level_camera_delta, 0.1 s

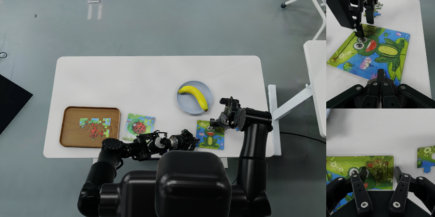R 304 1282 334, 0 100 0, 99 0 -12, 60. L 178 1278 261, 79 59 19, 24 0 -97, 0. Camera 1296, 0 95 32, 100 0 0

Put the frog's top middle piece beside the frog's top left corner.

R503504499500500500501 L492509499499500504500
